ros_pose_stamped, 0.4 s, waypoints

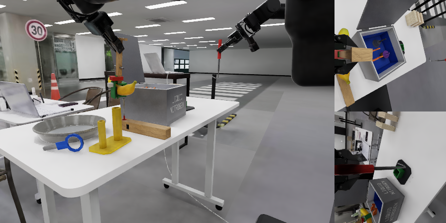R 403 -245 320, 62 45 -64, -58 82 1, 18. L 533 347 299, -2 -71 -70, -98 17 -14, 16. Camera -48 826 240, 59 -78 -23, -80 -60 0
right_pose: {position: {x: 0.4033, y: -0.2447, z: 0.3203}, orientation: {x: -0.272, y: 0.864, z: 0.132, w: 0.403}}
right_gripper: {position: 0.0183}
left_pose: {position: {x: 0.5328, y: 0.3468, z: 0.2987}, orientation: {x: 0.574, y: -0.723, z: 0.295, w: 0.248}}
left_gripper: {position: 0.0161}

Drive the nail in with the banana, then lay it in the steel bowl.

right_pose: {position: {x: 0.4043, y: -0.2452, z: 0.3203}, orientation: {x: -0.271, y: 0.865, z: 0.131, w: 0.402}}
right_gripper: {position: 0.0042}
left_pose: {position: {x: 0.5328, y: 0.3468, z: 0.2907}, orientation: {x: 0.574, y: -0.722, z: 0.299, w: 0.247}}
left_gripper: {position: 0.0005}
